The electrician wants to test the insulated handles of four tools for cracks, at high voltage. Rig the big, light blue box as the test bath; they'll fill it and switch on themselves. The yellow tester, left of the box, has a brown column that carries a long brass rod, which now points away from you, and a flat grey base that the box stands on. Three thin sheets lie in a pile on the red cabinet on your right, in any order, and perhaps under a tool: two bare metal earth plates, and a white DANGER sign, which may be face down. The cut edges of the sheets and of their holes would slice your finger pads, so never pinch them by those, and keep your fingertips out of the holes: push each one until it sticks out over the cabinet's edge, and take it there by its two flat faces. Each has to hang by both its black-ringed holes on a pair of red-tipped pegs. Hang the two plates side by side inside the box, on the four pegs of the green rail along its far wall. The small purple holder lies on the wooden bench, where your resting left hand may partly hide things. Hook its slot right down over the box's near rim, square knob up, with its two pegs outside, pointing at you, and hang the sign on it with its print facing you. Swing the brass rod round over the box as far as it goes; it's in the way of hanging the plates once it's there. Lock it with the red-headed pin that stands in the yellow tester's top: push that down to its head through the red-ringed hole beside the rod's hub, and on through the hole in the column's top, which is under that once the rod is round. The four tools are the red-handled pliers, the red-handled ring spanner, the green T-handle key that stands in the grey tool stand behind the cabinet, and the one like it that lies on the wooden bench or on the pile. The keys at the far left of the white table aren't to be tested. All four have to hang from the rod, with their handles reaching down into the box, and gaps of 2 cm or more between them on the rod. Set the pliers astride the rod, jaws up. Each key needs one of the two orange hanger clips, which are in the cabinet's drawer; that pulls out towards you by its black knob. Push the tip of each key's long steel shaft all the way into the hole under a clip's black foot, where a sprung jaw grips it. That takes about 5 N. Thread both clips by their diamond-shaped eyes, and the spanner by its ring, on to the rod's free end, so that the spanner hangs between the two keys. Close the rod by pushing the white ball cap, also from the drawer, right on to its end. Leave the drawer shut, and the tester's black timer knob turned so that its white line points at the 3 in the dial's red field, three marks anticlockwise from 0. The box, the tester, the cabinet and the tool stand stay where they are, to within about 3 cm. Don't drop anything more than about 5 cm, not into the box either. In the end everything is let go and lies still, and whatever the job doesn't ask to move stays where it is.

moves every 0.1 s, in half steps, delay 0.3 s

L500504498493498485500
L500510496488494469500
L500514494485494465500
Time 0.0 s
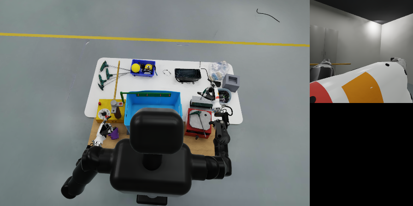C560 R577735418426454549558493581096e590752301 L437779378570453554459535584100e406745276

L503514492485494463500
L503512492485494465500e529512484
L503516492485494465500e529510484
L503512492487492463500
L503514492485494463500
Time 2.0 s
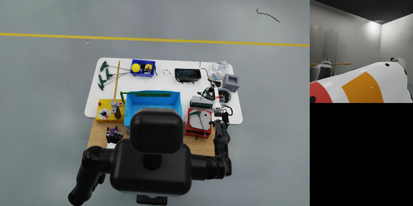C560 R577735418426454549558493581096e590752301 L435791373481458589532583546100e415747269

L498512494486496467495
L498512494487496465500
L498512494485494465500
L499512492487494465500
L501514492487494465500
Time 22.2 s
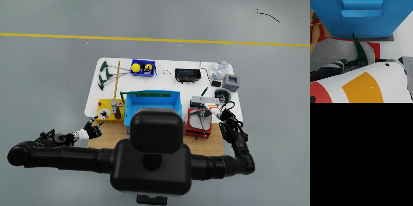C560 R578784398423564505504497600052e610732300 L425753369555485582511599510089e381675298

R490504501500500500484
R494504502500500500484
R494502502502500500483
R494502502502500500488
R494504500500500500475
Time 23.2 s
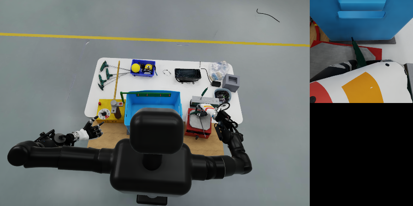C560 R574787398423564506504497600015e608735301 L425753369555485582511599510089e381675298

R496474498
R498442498
R504454502
R504484502
hold
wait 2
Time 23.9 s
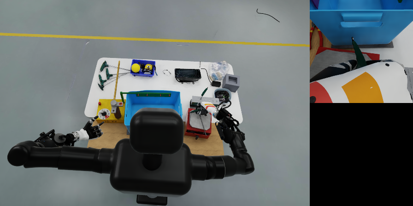C560 R573780398423564506505497600015e610733299 L425753369555485582511599510089e381675298

hold
R525498486502510500490
R552498470504520500490
R561506462502520500490
R559508460500520500490
R561506460502522500490
R559506462502522500490
R559510462502522500490
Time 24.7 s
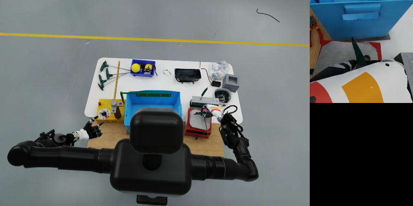C560 R583780393424563516517495598015e612731291 L425753369555485582511599510089e381675298

R561512464502524500490
R559514464500522500490
R559516466500522500490
R562518468502524500490
R558520470502524500490
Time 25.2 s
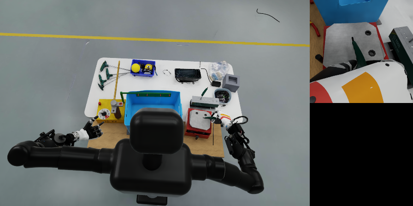C560 R598781384429562533536492593015e612728278 L425753369555485582511599510089e381675298

R552534472500524500490
R548546473500526500490
R534538480500520500490
R513550489498518502490
R504564496496520502490
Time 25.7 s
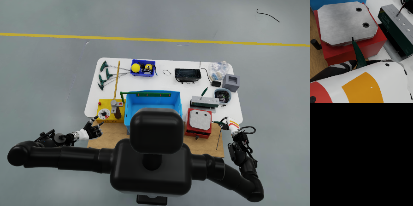C560 R613787377438562548555490583015e610729271 L425753369555485582511599510089e381675298

R498564500496518502490
R492562505498516502490
R489562507496518502490
R487554509496516502490
R491528507498508500490
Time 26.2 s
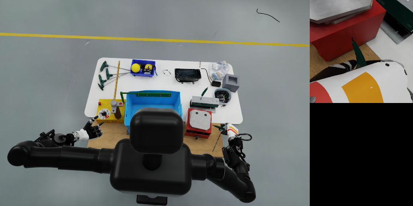C560 R616801375447563556568493573015e605737271 L425753369555485582511599510089e381675298

R496524504
R500528502
R496528502
R498522502500502502490
R498516502
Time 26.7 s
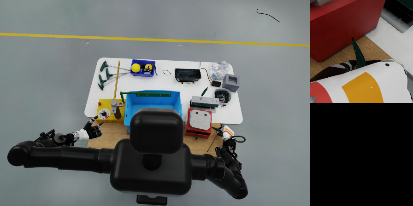C560 R615812376452565559574495567015e600743275 L425753369555485582511599510089e381675298

R498514502
R498510502
R498512502
R498514502
R498512502
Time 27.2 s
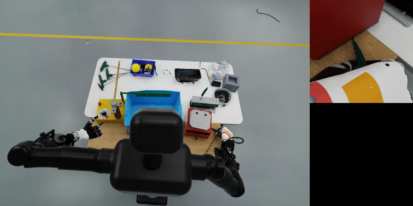C560 R615816376452565559575496566015e598746277 L425753369555485582511599510089e381675298

R498506502
hold
hold
hold
R500498500502500498518
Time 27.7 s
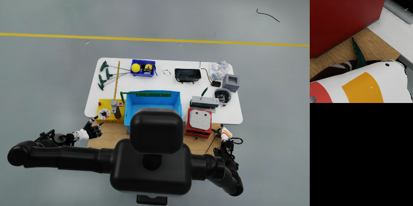C560 R615819376452565559575496566015e597747278 L425753369555485582511599510089e381675298

R502494496502500500518
R502496494500500500520
R504498494498500500512
R515476483498500500507
R526452470
R520438475497504508507
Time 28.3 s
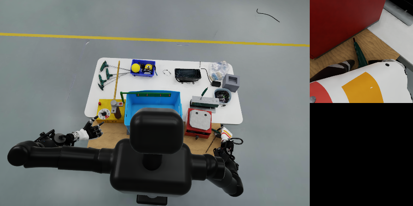C560 R614818376452564560575495566026e598746277 L425753369555485582511599510089e381675298

R507434486495508516507
R494428502494512524512
R487426509492514529511
R483428515492514529513
R481430515494514530510
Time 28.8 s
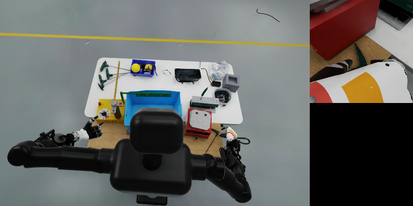C560 R617805372449561560578504562034e602739271 L425753369555485582511599510089e381675298

R477440516496514530511
R477448516496514530509
R471456514496514530510e531466518
R469462514496516530508e551432520
R473472510494516528510
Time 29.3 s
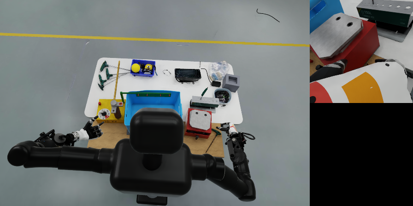C560 R611789375441549565581532549051e606735272 L425753369555485582511599510089e381675298

R473472512494516526508
R469474514494516528510e530446526
R469474514494514528508
R469476514494514526509
R465480513492516527507
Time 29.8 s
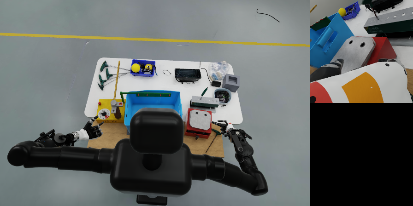C560 R602780378440533573574558534064e615723278 L425753369555485582511599510089e381675298

R465482515490516527508
R465482517490516527507
R464484519490516527509
R464486519488516527507
R464486519488516527507
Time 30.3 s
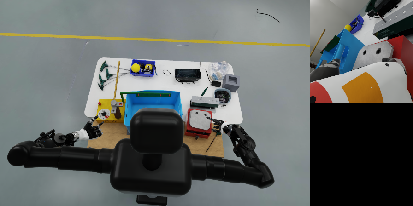C560 R593776382444523580559579518074e618716285 L425753369555485582511599510089e381675298

R464486519488518527506
R467488518490516525508
R469490516492512522506
R475492512493510518500
R485496507495506510500
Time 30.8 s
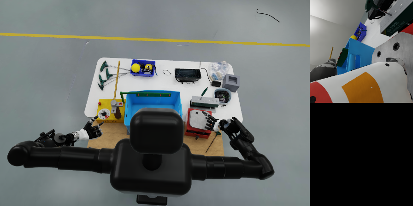C560 R583773386452519586537593500087e619713292 L425753369555485582511599510089e381675298

R492506505498502506500
R492512503498502506500e503484512
R492512501498502506500e503480514
R500508504498502502500
R498506504
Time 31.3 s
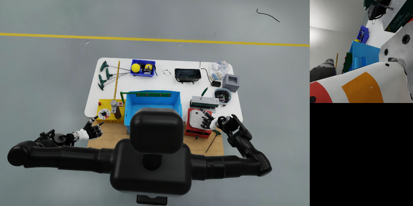C560 R578773388456518588526596494090e619715296 L425753369555485582511599510089e381675298

R498506502
R500508500e503482508
R498508500e503476510
R504502502
R504502500
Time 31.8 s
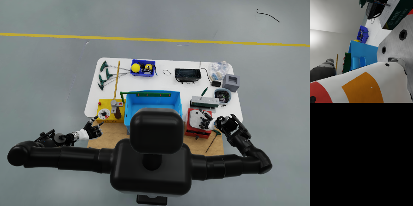C560 R577775389456518588523597492090e619713298 L425753369555485582511599510089e381675298

R504502500
R504502500
hold
hold
R502504494
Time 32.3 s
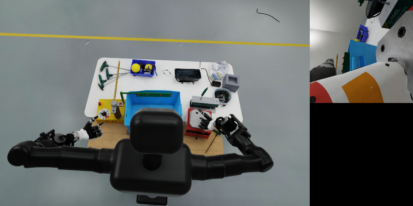C560 R577776389456518588523597492090e619710299 L425753369555485582511599510089e381675298

R501508488
R498508476
R495508464e507470484
R493508457e507462484
R493506455
R491508455
R491508455
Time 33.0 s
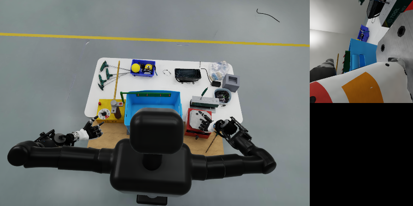C560 R576776385457516589523597494090e620707297 L425753369555485582511599510089e381675298

R495508466
R496508476
R501486484
R505464488498500504500
R536452503503498508480
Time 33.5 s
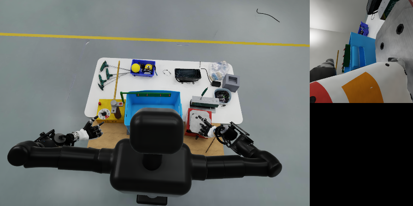C560 R575776377456516588524597494090e621701293 L425753369555485582511599510089e381675298

R562454509505494514480
R569486487501508508482
R559514464500522502492
R537524459496518502500
R531528456496518502491
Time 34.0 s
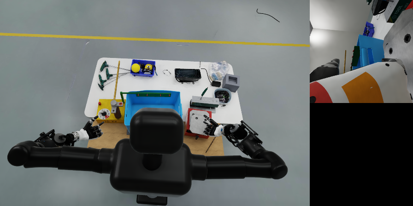C560 R583767376455512588516599495072e621693290 L425753369555485582511599510089e381675298

R534532452498522502491
R530532452494520502500
R513540457500518506488
R499546460507518509488
R491544461503514508500
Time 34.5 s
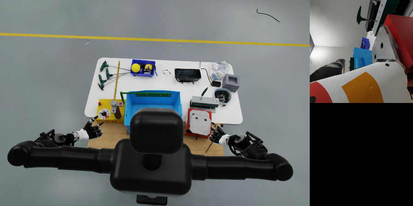C560 R594773366472513595513599491056e620686286 L425753369555485582511599510089e381675298

R484536475503510508486
R481530485507508509486
R481526485505506508500
R485522489504504506500
R486516493504502506500
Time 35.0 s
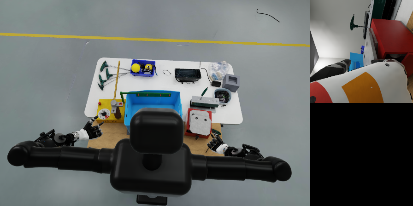C560 R594783358485507599507600494033e620690286 L425753369555485582511599510089e381675298

R488514493504502504500
R490512493504504504500
R488512493504504504500
R490512493
R490510495502502504500
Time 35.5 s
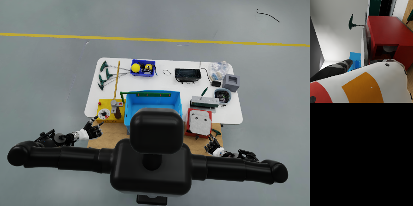C560 R591788356488503599503600498030e621696284 L425753369555485582511599510089e381675298

R494504498
hold
hold
hold
R496500530502494502494
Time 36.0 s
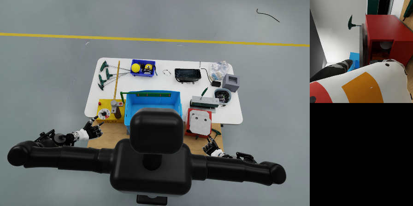C560 R590790355490501599500600499030e621700284 L425753369555485582511599510089e381675298

R496500552502490502494
R498494552504492500500
R498496532
R497498518
R495498512502498502487
R495498508502498502487
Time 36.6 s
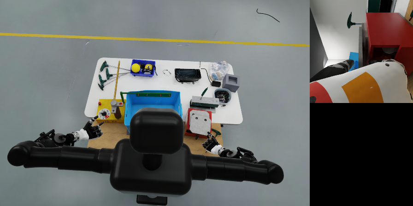C560 R590790362485500599500600500025e621703285 L425753369555485582511599510090e381675298

R495498508500500500487
R493498508500500500492
R496498506
R498498504
hold
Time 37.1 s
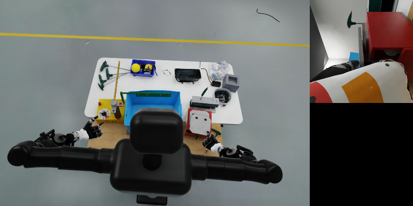C560 R589790364484500599500600500006e621703286 L425753369555485582511599510090e381675298

hold
R498468502
R498438502
R500454502
R502486500
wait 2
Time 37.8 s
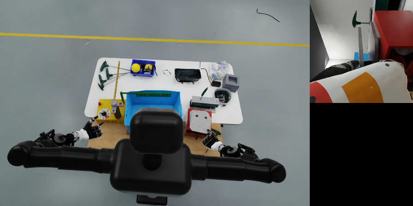C560 R588783365484499599499600500006e621699286 L425753369555485582511599510090e381675298

hold
R495484520508492495498 L525486512510506507494
R487468539515486491498 L550474524515512513494
R485460547519486491498 L560468526517514513500
R483460547519484491498 L560470524519516513491
R482460549519482491498 L562468527519516513492
R484462549519484491499 L560470526517514511500
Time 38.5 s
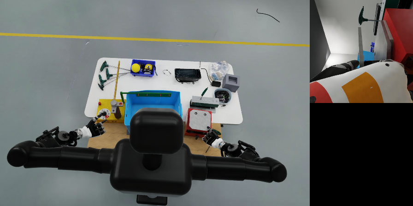C560 R587779369478494597503600507006e621697287 L431750371561484578505599516089e381676298

R480462549519484491499 L562472525519516511493
R476460548521482489499 L566474527521518514492
R481466541519486491499 L555480522517516509500
R473464538519486489499 L557484520519518509495
R463460543523482486499 L564484527525520512495
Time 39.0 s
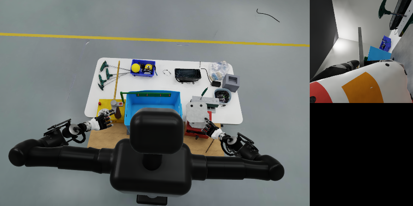C560 R582769381462482591510597523006e621700289 L445744378573481566495594532075e380679300

R474470532517488493499 L547486517518514505500
R472472526517488491499 L545492517518514505495
R458468529523482484499 L552494526525520512495
R447464534529482484499 L566492529529524512493
R446466532529482484499 L568494529529524512495
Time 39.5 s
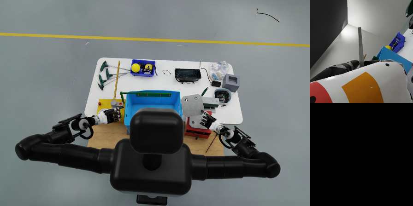C560 R576762390448473581515590540006e621705293 L457741383583479551492587549066e379686308

R446474528525480484499 L570494529529524510494
R448476526525480482499 L570494529529524510495
R448480520525480482499 L572498529527526510493e526550558
R449484518525480484499 L572502529527526512500e532550558
R451490516525478484499 L570514525525524512494
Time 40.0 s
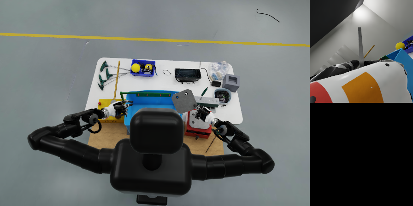C560 R563755396430466563520575563006e619711298 L472740391594480528493570571054e382696321

R451492512525478484499 L572510525527524510500
R451494512523478484499 L574506528527526510494
R449494510523476484499 L574508529527526510500
R469492508515486491499 L549502518516516505500
R473494508513490493499e489518513 L543500513514514505500
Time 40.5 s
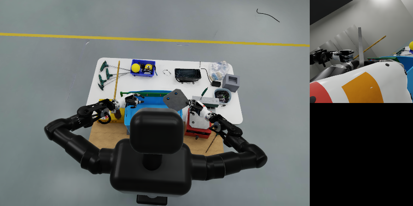C560 R551753400414469540518556581006e617716305 L488743398599489503503549587041e390705335

R471498508517486489499e487518517 L543506517517516509500
R469496506515486491499 L547504517518514507500
R482496505508492495499 L531500510510508503500
R492494503 L526500506508508503491
R498496502 L523502508510510503491
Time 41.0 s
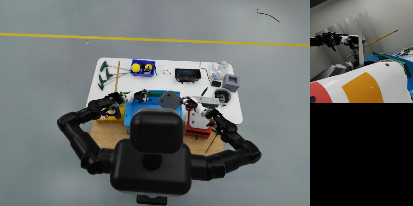C560 R543753402406475523511541590006e614720310 L499745404599498486514534593037e400709345

R498498500 L525500508510508503500
R496498500 L522502508508506503500
L518500505506506502500
L516500505504506502500
L516500503506506502500
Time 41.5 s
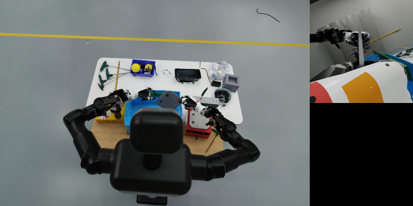C560 R541753402405476520509539592006e613720312 L505746406598502480519527594028e405710349

L516500503506504502500
L516500503504504502500
L510500503
L506498500
hold
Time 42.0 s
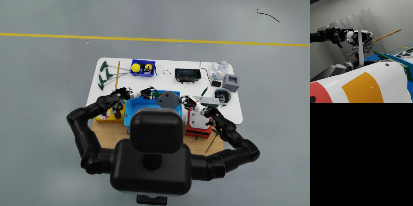C560 R541753402405475520509539592006e613720312 L508747408597506476522524595028e409710351

hold
L514502495502502498500
L525504492
L523504492
L521504491502502500500
L519504491
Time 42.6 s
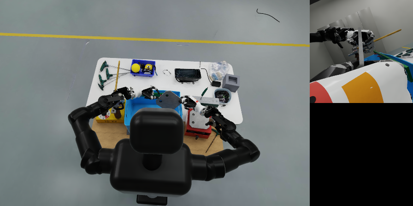C560 R541753402405475520509539592006e613720312 L510747408597506475523523595028e410710352

L517502491
L515502493
L515504493
L510502495
L508500495502502500484
